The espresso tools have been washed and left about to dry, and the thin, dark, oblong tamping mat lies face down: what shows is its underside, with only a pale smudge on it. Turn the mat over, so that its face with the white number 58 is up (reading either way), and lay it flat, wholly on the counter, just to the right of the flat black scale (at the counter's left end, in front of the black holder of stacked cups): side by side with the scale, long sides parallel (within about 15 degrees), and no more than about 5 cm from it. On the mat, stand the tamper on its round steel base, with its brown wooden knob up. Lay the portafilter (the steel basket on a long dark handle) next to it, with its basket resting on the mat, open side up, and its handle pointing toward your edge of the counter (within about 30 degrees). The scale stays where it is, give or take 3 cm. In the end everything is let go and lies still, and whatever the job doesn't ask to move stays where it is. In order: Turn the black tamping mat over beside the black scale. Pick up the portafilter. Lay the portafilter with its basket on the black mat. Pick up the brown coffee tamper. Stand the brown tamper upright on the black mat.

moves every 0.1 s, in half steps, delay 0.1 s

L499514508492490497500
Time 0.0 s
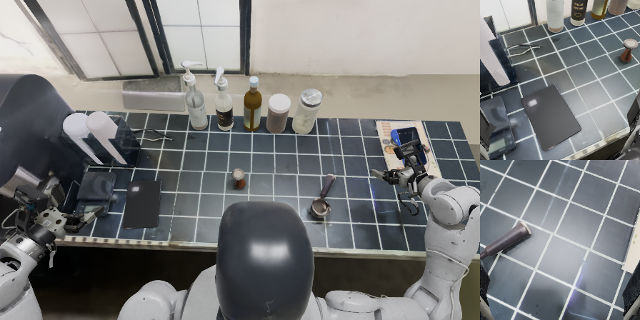C562 R620703360468555577593501538121e630720250 L396668318543528586589499455121e387701206

L500530516483482492500
L503548524475472491500
L502558530468464488500
L504566532466462487500
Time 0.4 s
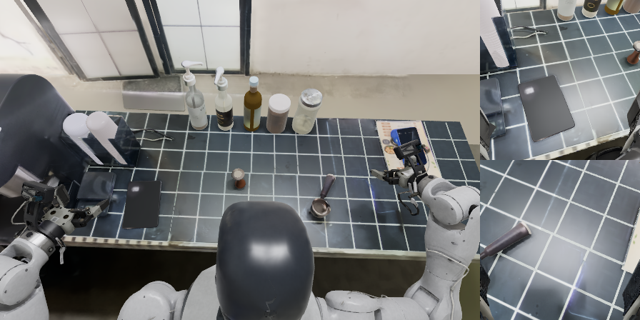C562 R620703360468555577593501538121e630720250 L395675322531537587595487472121e387698205

L505568534464460487500
L509570533462462487495
L511568535462462489495
L509568535464462487495
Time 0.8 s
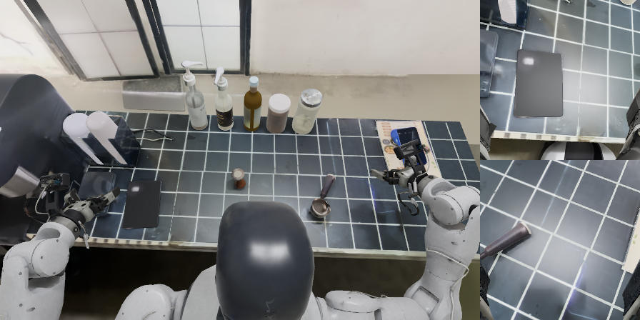C562 R620703360468555577593501538121e630720250 L395688328510557581596473507118e385688208

L509568535464464487500
L509568535464462485500
L509566537464462485500
L509566537464464485500
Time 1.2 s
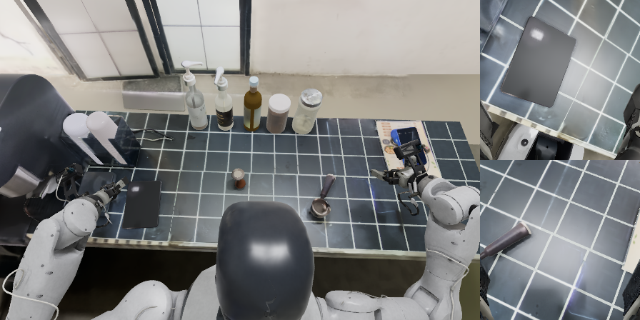C562 R620703360468555577593501538121e630720250 L396701335495576564585469543115e378677223

L509568537464462485500
L497578537456452486495e580282600
L500592542447446485495e593298647
L505600552443442484495e601328688
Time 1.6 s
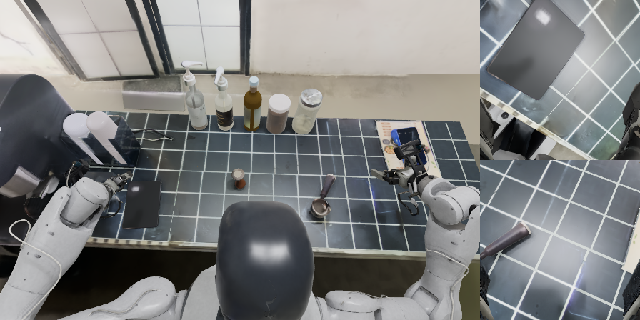C562 R620703360468555577593501538121e630720250 L396710340493587548570470565112e381657236

L512608557441440484500e608368715
L514610559441442482500e615410730
L514610557443444484500e623454729
L509604553452448486500e622494711
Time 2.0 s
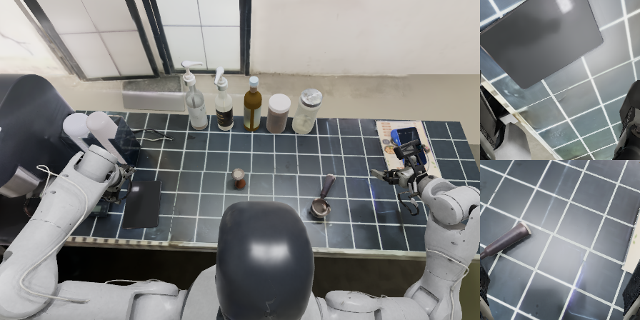C562 R620703360468555577593501538121e630720250 L397724348494599516540488591109e397637264

L504594544458454490500
L494588531471460494493
L489586526482462499493
L492576515488468504493e570552581
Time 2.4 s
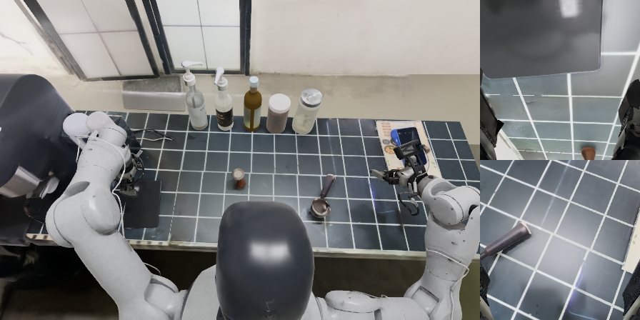C562 R620703360468555577593501538121e630720250 L399741357503600491509509599105e417641296

L491564511495476507500e561544560
L491534505497490506500
L490512497
hold
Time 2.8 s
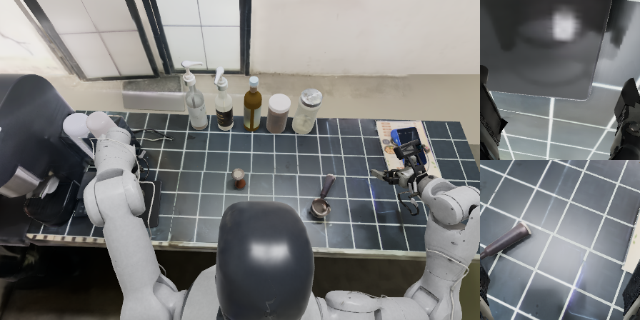C562 R620703360468555577593501538121e630720250 L398751360502599488495512599100e426648307

hold
hold
L502514500
L504526501
L504536499500502500500
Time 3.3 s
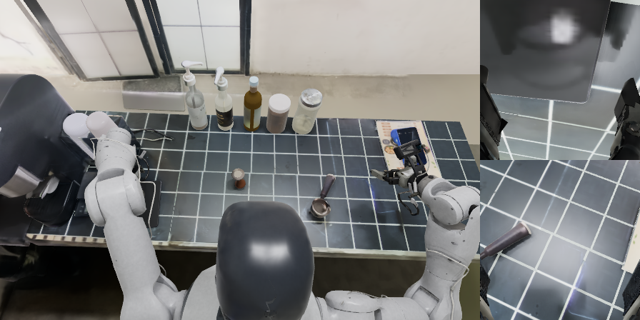C562 R620703360468555577593501538121e630720250 L398753360502599488495512599100e427649308

L504540499e530526524
L506536497e534524524
L497528494
L497518496
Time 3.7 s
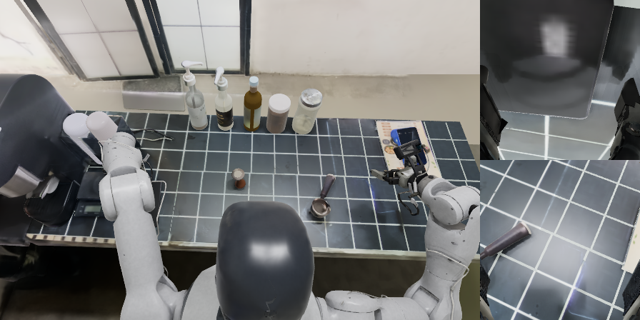C562 R620703360468555577593501538121e630720250 L399760360502599488496512599100e431653311

L500514500
L500506502e517510508
Le517508508
hold
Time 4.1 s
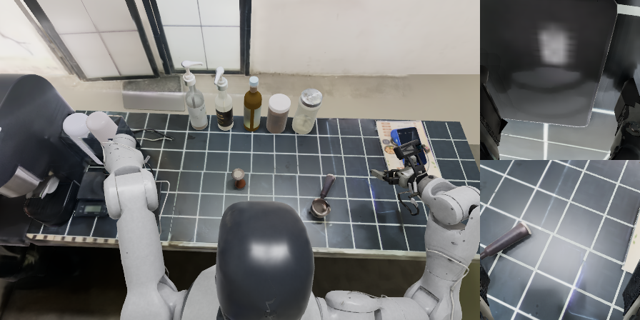C562 R620703360468555577593501538121e630720250 L399762360502599488496512599100e432655313

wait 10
L500504498
L500504498
L500506498
L500506498
L500506498e517510508
L499506496e517510508
L499506496
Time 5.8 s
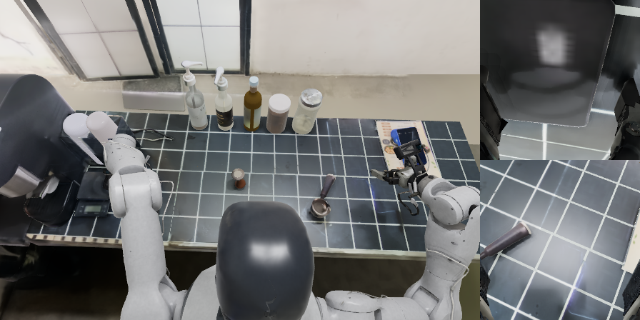C562 R620703360468555577593501538121e630720250 L399762360502599489496512599100e434656313

L501506496
L501506496
L501506496
L501506496
L501506496
L501506496
L501506496
L501506496
L501506496
L501506496
L501504496
L501502496
L501498492
L501496490
L501494482e524496501
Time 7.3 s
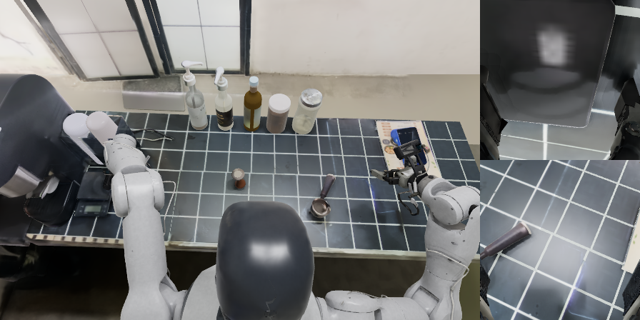C562 R620703360468555577593501538121e630720250 L399762360502599488496512599100e435656314

L503494475e530494498
L499494466
L500496458
L503496447
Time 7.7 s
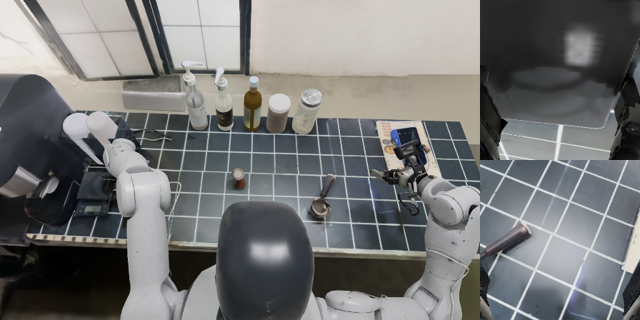C562 R620703360468555577593501538121e630720250 L399761354502599488496512599100e439654313

L504496441
L504496439
L502496439
L502496441
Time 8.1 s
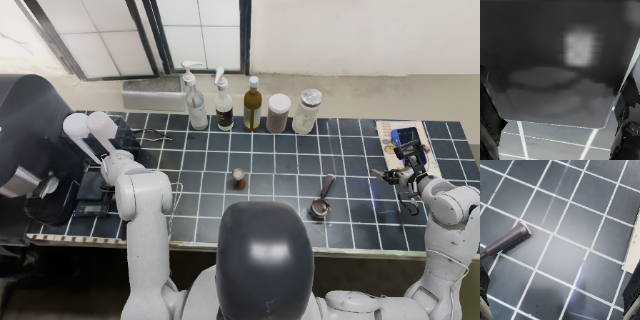C562 R620703360468555577593501538121e630720250 L400761343502599488496512599101e442648309

L502496441
L502496453
L501496462
L501496480
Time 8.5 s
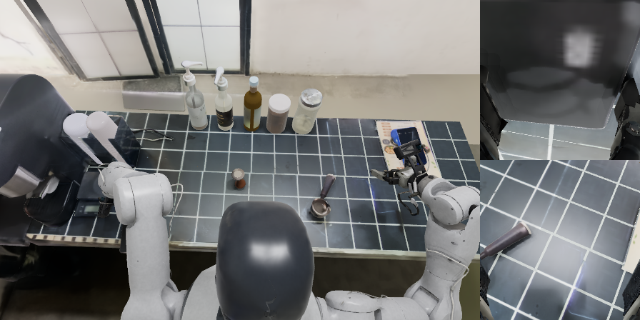C562 R620703360468555577593501538121e630720250 L400761333502599488496512599101e443644306

L499496492
hold
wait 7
L500484502502502500500
L498470502504502499500
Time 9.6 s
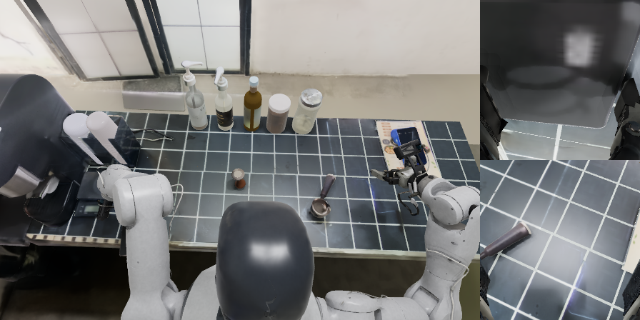C562 R620703360468555577593501538121e630720250 L400761331502599488496512599100e443642305

L490460497516500500495
L485460492524500501495
L475466477536498501488
L470474472547498502490
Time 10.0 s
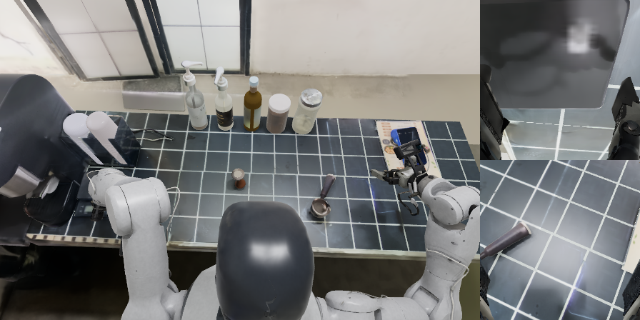C562 R620703360468555577593501538121e630720250 L398754330501600502498498600095e443636298

L468480460549496501485
L468482460551496501490
L472488455550496499486e429472437
L475492449548496499490e416484445
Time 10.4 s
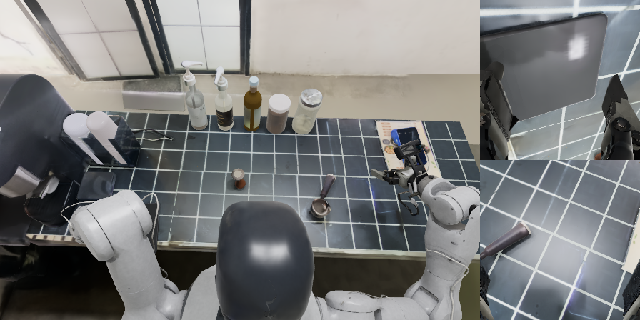C562 R620703360468555577593501538121e630720250 L391749324499593538499462593078e435628287

L484498442550496499488
L489506433550494499492
L493516422548494497489
L492520416546494498492e323554345
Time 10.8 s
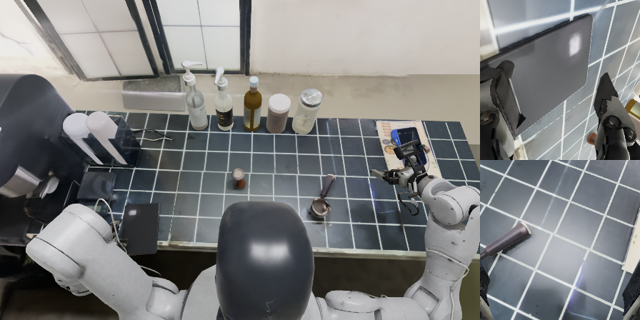C562 R620703360468555577593501538121e630720250 L388748313499572570501430572063e416629276

L501522423548494495489
L507514432560496498493e367612208
L531526433570498498492e399666195
L558542435574498498500e449714192
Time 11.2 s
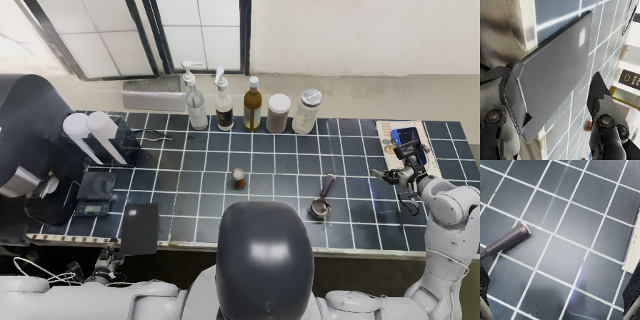C562 R620703360468555577593501538121e630720250 L386750298496549587501413549050e393642241

L589556441578502497495e508758196
L616570446580504497500e585798197
L625574454576504494500e642804228
L635582465571504490500e696810271
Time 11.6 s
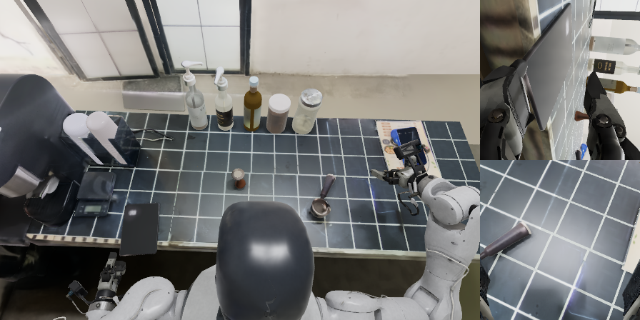C562 R620703360468555577593501538121e630720250 L388752289495525597505403525046e394662209

L619574488553502487500e665752348
L592558506535500487500e612676422
L543524516517498492500
L503502506
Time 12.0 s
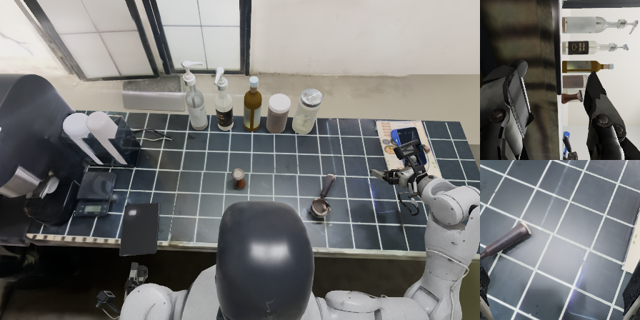C562 R620703360468555577593501538121e630720250 L404762286498500600501400500046e415694185

hold
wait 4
L497500519500498500495
L495500537500498500495
L494494555502500500489e522542497
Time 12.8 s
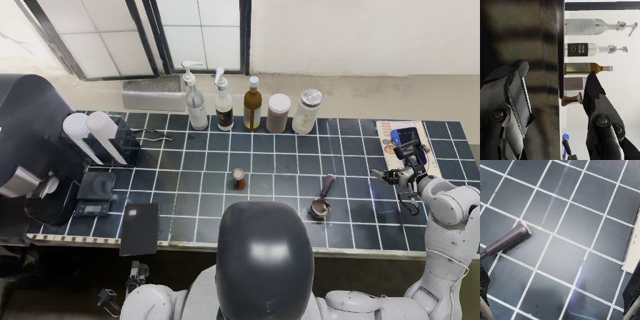C562 R620703360468555577593501538121e630720250 L404763288497499600501400499043e416697184

L492492562502500500492e526552498
L489488552504496501491
L494490541504498501495
L497496521
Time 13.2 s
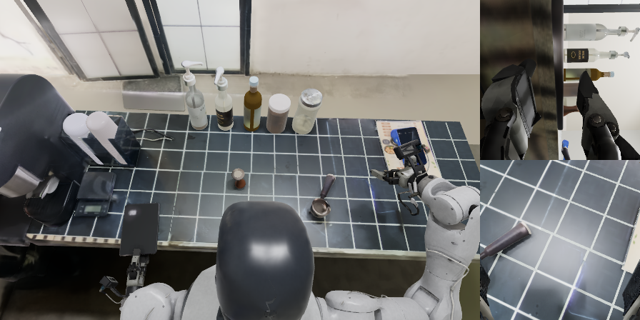C562 R620703360468555577593501538121e630720250 L403763298496499600501400499032e419705184

L499496508e508508499
Le508504499
L496498503
L496498503
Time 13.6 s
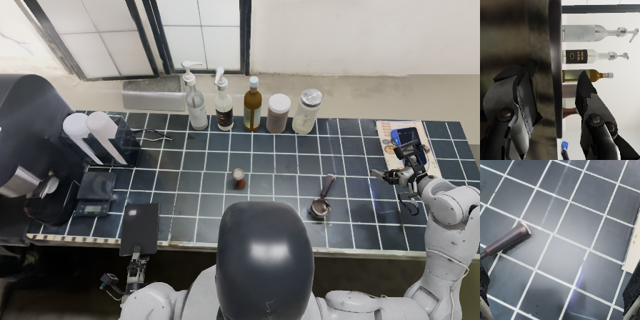C562 R620703360468555577593501538121e630720250 L403763300496498600501400498031e419707185

hold
hold
hold
hold
L500500500500500500469
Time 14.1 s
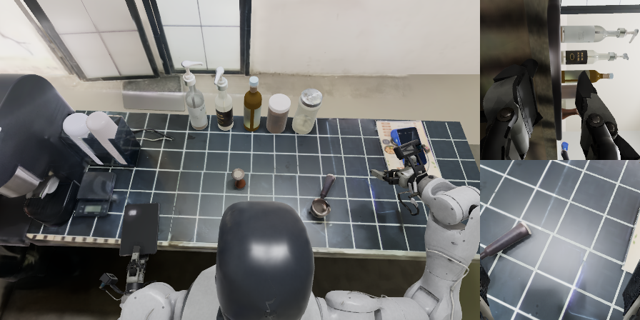C562 R620703360468555577593501538121e630720250 L402762300496498600501400498031e419707185

L500500500500500500469
L500500500500500500482
L500498500500500500494
L500498500500500500494
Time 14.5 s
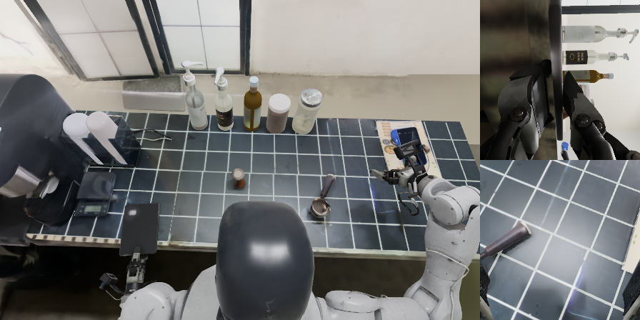C562 R620703360468555577593501538121e630719250 L402762300496498600501400498007e419706185

L500500500500500500494
R496502499494506503500 L501480506
R491506495489514506500 L499460510
R483508492483520506500 L497438519500502512494
R481508491479524507500e522430473 L495432523499502522494e525480489
R478508489475528508500e524408468 L494434529499500538494e537500489
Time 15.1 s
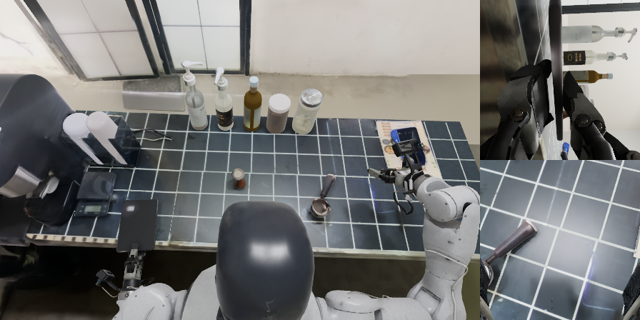C562 R618705359473560575596510526121e632715249 L402754303497499600506400499007e420703184

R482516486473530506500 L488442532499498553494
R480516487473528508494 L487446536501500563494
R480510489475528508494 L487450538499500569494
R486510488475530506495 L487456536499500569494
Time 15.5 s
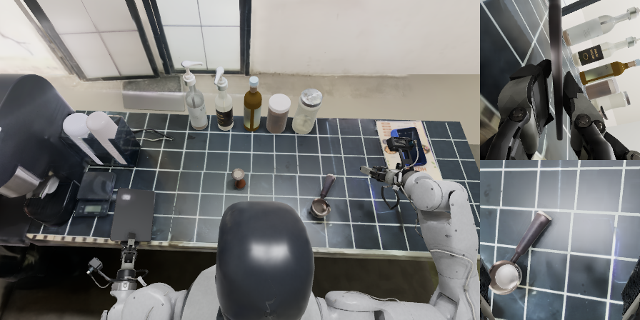C562 R613708357482572567597522503118e635697245 L400744310497500600544410502007e425705183

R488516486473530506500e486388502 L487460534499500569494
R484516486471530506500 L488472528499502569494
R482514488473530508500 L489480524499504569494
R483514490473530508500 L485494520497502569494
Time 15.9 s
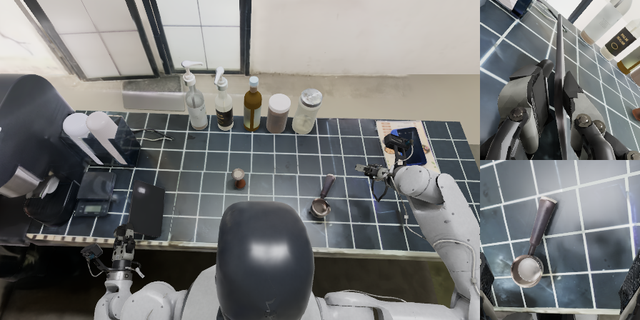C562 R610711353490582556593527477115e633675245 L398737316499500600582443501008e425711184

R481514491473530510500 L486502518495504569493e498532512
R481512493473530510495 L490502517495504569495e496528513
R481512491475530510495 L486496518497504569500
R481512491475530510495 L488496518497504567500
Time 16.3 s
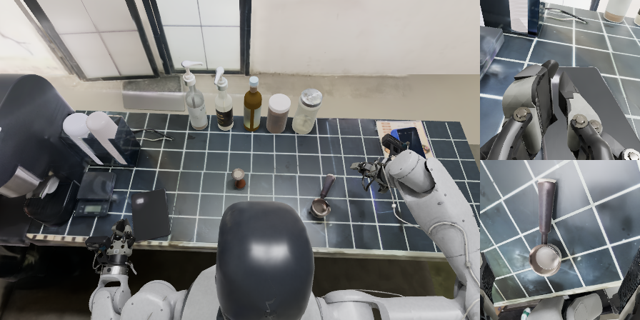C562 R606714350493591541583528452112e629665251 L396737320501503600600491499000e424716186

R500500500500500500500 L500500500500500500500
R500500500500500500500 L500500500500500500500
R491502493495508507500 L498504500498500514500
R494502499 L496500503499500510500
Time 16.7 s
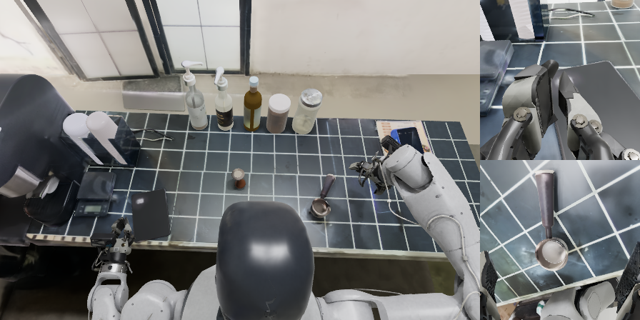C562 R604715348493593536578528444108e627661253 L396737321502504600600507498000e423717187

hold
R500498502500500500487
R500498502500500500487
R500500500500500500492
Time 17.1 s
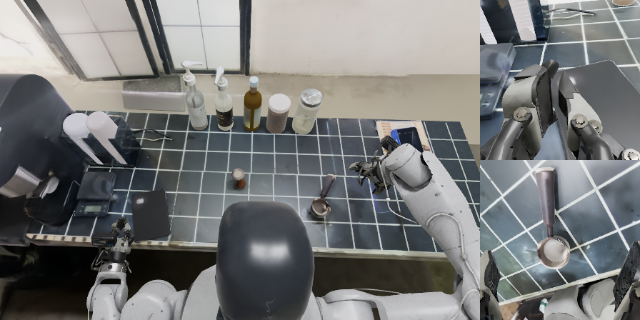C562 R603715348492593535577528443100e626661254 L395737321502504600600509498000e422717187

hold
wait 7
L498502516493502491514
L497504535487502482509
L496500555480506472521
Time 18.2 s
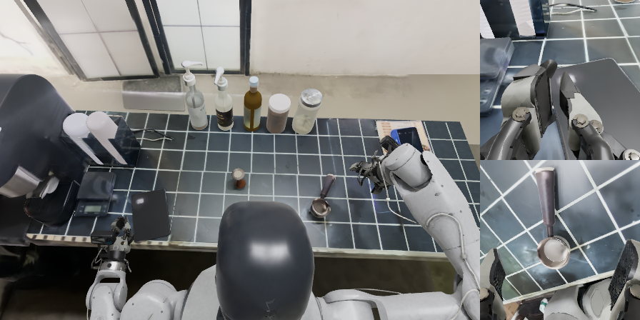C562 R603715348492593535577528443096e626661254 L394738323502508600600504498006e419718189

L495500567475508465515
L494500572473506465527
L494502572471504466519
L500502559469498466521
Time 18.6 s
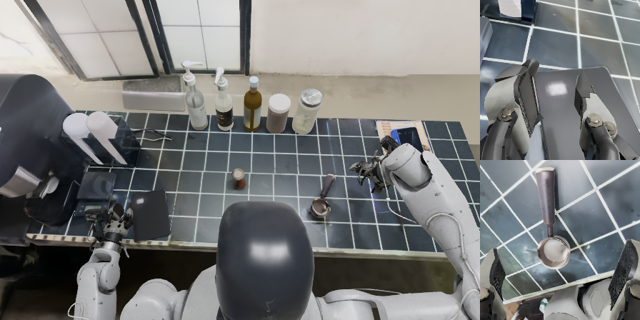C562 R603715348492593535577528443096e626661254 L393740336509526596597478497033e403720199

L503502548468492470512
L509504533466486472515
L511502525464482477510
L519502520464482477514
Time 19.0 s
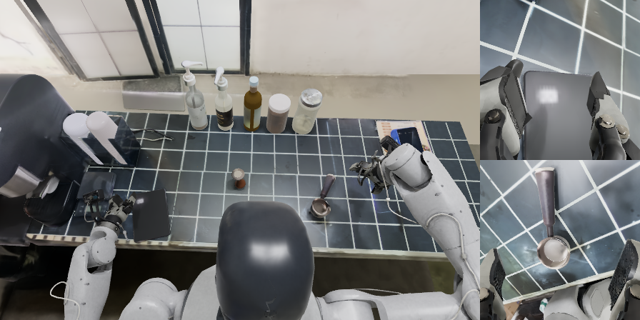C562 R603715348492593535577528443096e626661254 L392742344509548587589457515054e390719212

L521502519464482477509
L517502518464482477513
L515504518462482477509
L515506518463480479513
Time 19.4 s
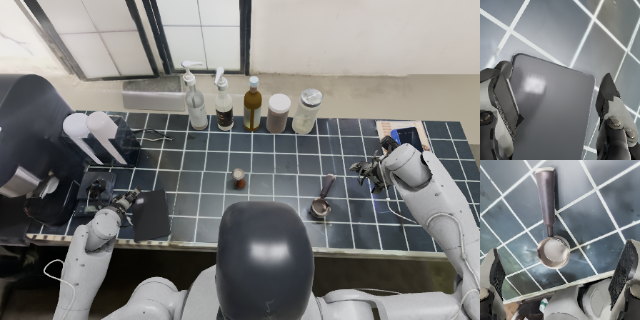C562 R603715348492593535577528443096e626661254 L395743347507569572576450541070e380715226

L515506518465480479509
L520508513465476481511
L519508509466470485507
L535522503462464485506e484296589
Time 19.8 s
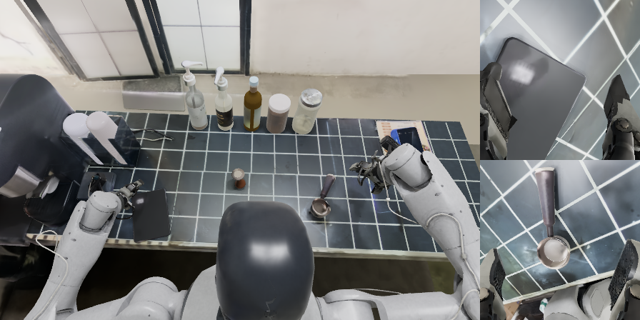C562 R603715348492593535577528443096e626661254 L396743350508582557562451562084e373703239

L543526502464470489500e497330593
L567534505455460484500e512320628
L588542506447450479500e528316660
L606550508438438476500e542320690
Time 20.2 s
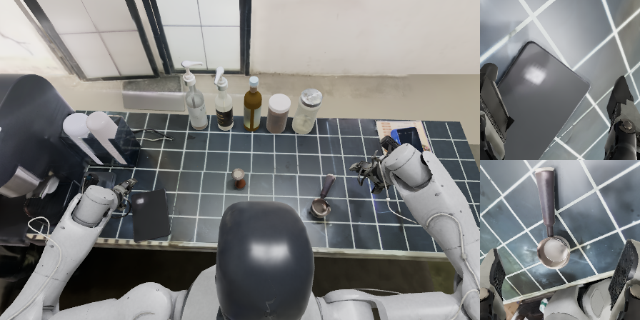C562 R603715348492593535577528443096e626661254 L391741349501586552553456572088e372685241

L628558508430430473506e575296724
L646566506421424472506e610282753
L669576507413418470506e646280781
L691584506407416468500e679290802
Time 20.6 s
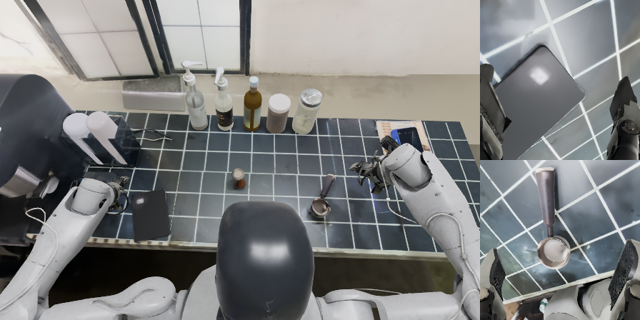C562 R603715348492593535577528443096e626661254 L386739348494591542530462588094e376666249

L711592509403418467505e708312819
L731598519405424469500e727354828
L738602528413436472500e760394819
L724604530426448476500e843432808
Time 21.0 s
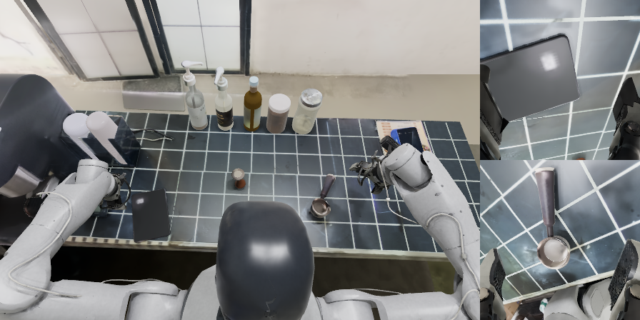C562 R603715348492593535577528443096e626661254 L390738346495599516497484599098e391646265

L683592527447466483500e787474739
L623572525469484494500e703512656
L550544509486498504500e592522566
L499514496497498505500
